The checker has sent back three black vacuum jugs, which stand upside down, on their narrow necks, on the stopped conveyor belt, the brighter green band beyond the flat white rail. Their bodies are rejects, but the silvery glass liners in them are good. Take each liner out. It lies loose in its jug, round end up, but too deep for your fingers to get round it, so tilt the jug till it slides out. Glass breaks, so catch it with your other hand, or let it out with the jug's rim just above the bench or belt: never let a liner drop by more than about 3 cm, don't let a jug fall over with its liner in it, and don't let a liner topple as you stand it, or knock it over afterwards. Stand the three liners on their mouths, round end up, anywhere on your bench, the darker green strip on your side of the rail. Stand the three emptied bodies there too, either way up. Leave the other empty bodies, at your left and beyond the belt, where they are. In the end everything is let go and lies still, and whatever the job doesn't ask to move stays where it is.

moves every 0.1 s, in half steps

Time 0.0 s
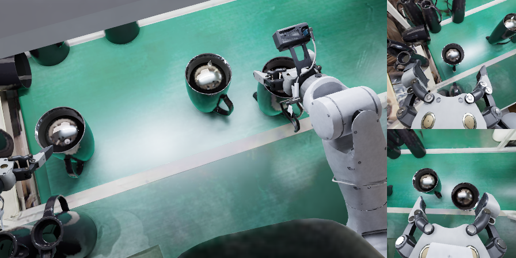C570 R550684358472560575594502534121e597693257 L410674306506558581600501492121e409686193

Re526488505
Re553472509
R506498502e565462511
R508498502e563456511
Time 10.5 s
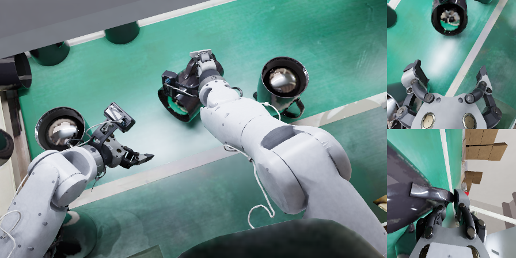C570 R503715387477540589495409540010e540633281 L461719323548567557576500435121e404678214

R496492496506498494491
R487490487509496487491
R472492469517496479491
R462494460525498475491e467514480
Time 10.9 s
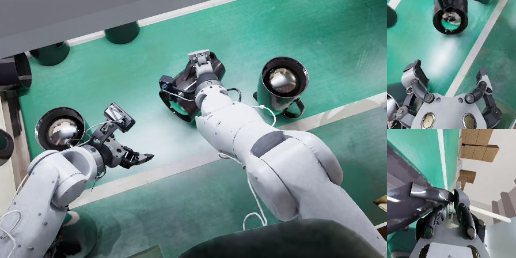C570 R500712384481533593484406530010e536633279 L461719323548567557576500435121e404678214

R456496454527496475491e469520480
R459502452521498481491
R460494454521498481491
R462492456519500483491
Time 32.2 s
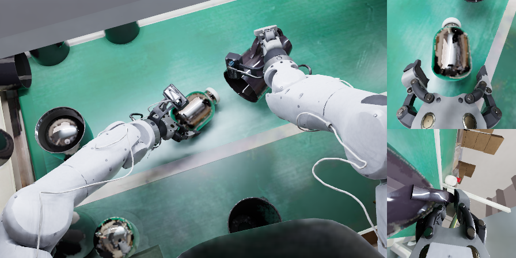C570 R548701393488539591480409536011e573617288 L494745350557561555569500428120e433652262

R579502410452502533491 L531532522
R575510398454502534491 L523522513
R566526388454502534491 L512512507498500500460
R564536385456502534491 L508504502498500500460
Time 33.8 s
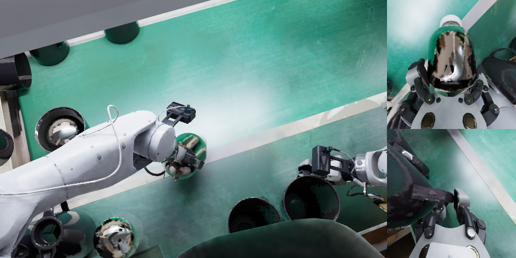C570 R572741304422562507518512598011e624627272 L491730310524597506591480463107e423631261

R499538450487498511491 L501470370451482517490
R503534472492500504491 L501476368451486519490
R499524488 L501484374453486520490
R500522492 L501490374451486523490e514514507
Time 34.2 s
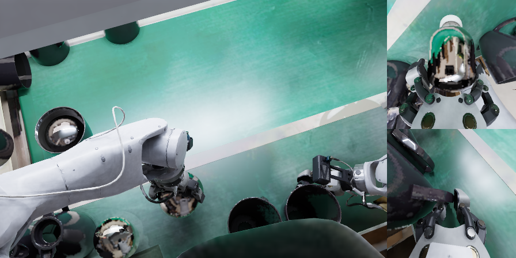C570 R572747299420559504517517597011e623633273 L489726283511596473597485483107e424630262

R498512496498500500526 L504498386453486522490e525524513
R498504496498500500526 L511504397455486520490
R500502496500500500520 L508508417461488518490
R500502496500500500505 L504512430469490516490
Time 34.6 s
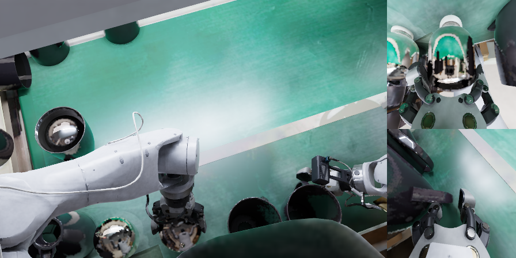C570 R572748299419559504518517597034e623634273 L490727264502584446600496496107e430634264

R500502496 L503514450479494511490
R500502496 L504516462484496509490e531494510
R500502496 L501510482492498504490e522486509
R500502496 L496504496
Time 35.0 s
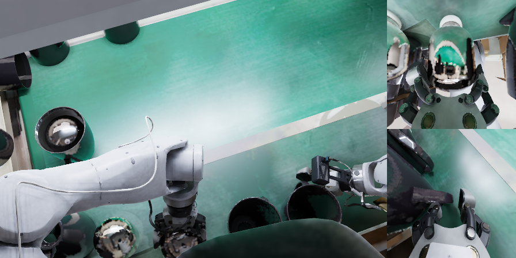C570 R572748299419559504518517597035e623634273 L491729257499579438600501499107e434635265

hold
hold
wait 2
R516488499 L502510502504500498490
R532476498 L502522500
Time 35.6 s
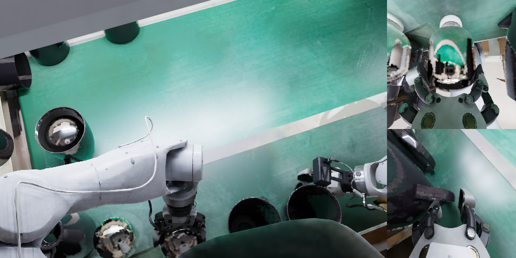C570 R574747298419559503517518597035e624634272 L491731258500580440600500499107e434635266

R540470502 L502520496
R540468504 L500516498e514492505
R530476504 L500508500500500500515e516484505
R520482505 L496502502502500502515
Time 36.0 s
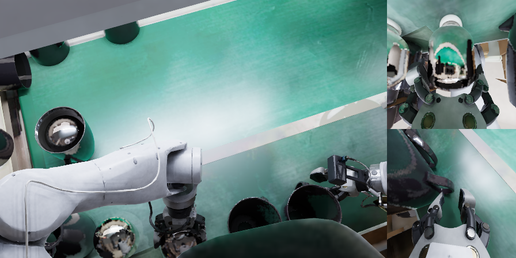C570 R580742298419559504517518597035e627630269 L491733257500580440600500500113e436634266

R510490503 L500502502502500500513
R504496504
L499480514e514472505
L499460528e520456505
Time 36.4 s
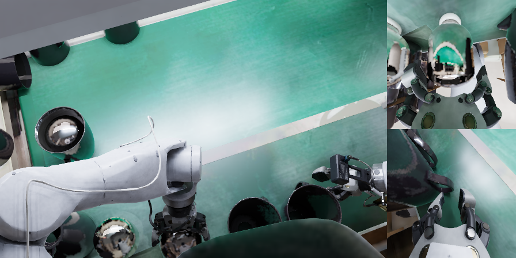C570 R581742298419559504517517597035e627629269 L491731259501580440600499500120e436631266

L496448546
L498444548
L492446548
L485450549
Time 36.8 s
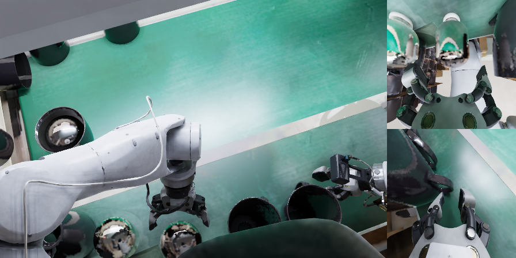C570 R581742298419559504517517597035e627629269 L490719268501580440600499500120e438623266

L466466548513490509500e497448490
L450480545525480519500e481440483
L440486539531474524460
L444488535535470526460
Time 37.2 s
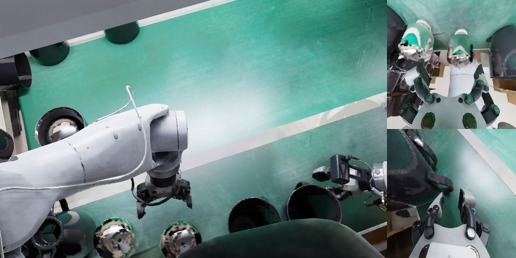C570 R581742298419559504518517597035e627629269 L480716277497590456598512516099e435613263

L450492531537468526460
L455492526537468524460e501428474
L449494525537468526460
L437496529538468532472
